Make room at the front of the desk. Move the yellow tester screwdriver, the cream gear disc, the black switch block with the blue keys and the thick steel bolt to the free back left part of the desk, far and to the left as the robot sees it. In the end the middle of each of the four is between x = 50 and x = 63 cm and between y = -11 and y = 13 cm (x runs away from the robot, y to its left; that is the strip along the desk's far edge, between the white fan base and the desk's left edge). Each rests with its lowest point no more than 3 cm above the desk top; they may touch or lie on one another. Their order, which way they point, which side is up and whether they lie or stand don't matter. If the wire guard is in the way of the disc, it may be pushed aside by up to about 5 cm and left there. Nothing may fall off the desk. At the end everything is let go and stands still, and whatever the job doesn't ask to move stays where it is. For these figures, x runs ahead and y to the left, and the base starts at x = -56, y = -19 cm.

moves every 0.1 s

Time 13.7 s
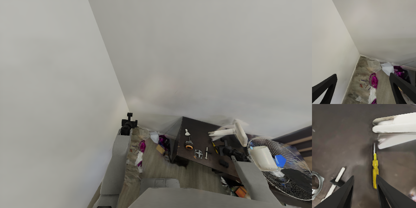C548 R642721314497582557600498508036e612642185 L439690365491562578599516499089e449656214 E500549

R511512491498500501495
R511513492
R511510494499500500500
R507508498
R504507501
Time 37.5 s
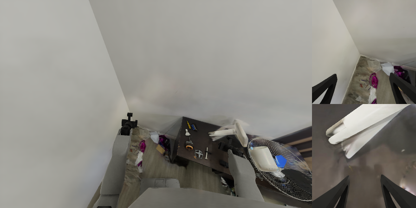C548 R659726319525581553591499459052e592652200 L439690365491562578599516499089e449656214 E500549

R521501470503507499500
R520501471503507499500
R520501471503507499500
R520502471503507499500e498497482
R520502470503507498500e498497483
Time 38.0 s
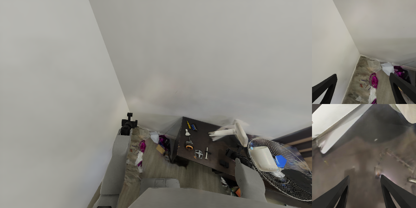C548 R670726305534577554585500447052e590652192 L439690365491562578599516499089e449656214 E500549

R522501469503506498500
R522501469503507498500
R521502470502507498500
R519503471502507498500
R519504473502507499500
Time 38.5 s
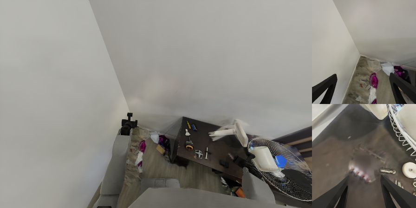C548 R682726291543573553578499437052e588651187 L439690365491562578599516499089e449656214 E500549

R512504481501505500500
R511505486501503499500
R513505489502503499500
R513506488502504499500
R513504490501503499500
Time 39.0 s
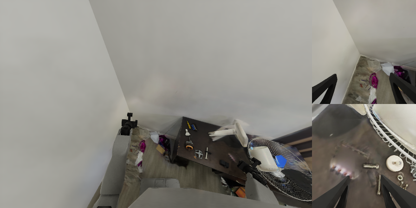C548 R689729283548571551573499432052e588650186 L439690365491562578599516499089e449656214 E500549

R509504496
R506505500501501500500
R506504502
R507503504
R507503503501501499500
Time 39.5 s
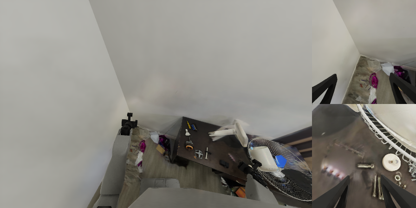C548 R691732281549571550572499431052e589651188 L439690365491562578599516499089e449656214 E500549

R507503502
R505502502
R504500501
R503498501
R502498502
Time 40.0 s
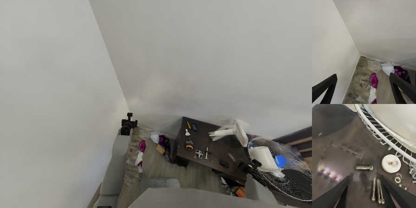C548 R692733282550571550572499430052e590651189 L439690365491562578599516499089e449656214 E500549

R502498501
R502498501
hold
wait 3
R503503504498502503500
R505507508496505505500
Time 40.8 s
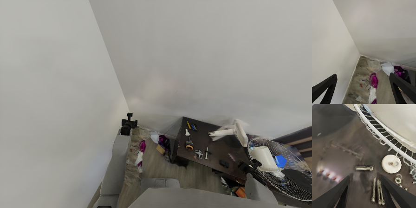C548 R693735282549573548570500429052e591651191 L439690365491562578599516499089e449656214 E500549

R507511512497504503500
R508512513
R508513507
R506513502
R503510502
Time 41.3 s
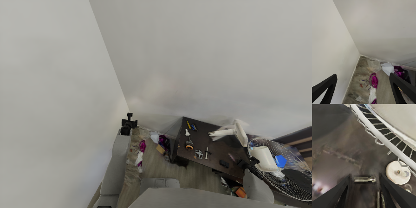C548 R697740286549574546568500427052e594652199 L439690365491562578599516499089e449656214 E500549

R502507502
R501503503500499500460
R500500501500499500460
R501500499500500500462
R500500499500500500463
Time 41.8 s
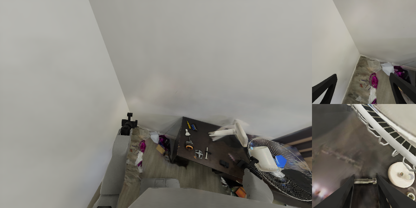C548 R697741287549574546568500427037e595652200 L439690365491562578599516499089e449656214 E500549

R499501499500500500463
R497495498
R496488497
R492480498
R488478497
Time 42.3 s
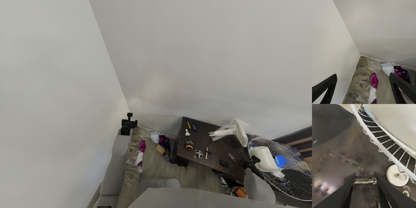C548 R696735287549573547569500428037e594652197 L439690365491562578599516499089e449656214 E500549

R485481500
R485484503
R491492502
R496497501
hold
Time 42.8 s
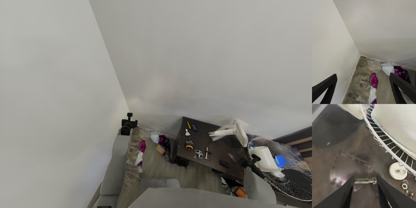C548 R691729289549573547569500428037e590652194 L439690365491562578599516499089e449656214 E500549

hold
R499501498
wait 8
R494496509500499500490
R487492518500497500490
R482488526500495500490
R477488531500494500490
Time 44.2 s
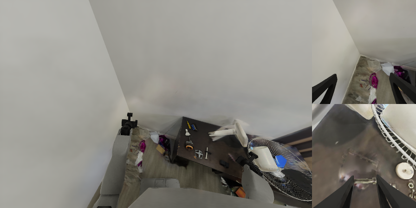C548 R686727293547575548572500430037e589652194 L439690365491562578599516499089e449656214 E500549

R478487532501494500490
R479488532501495500490
R479490531500495500490
R478491531500495499490
R478491532501494499490
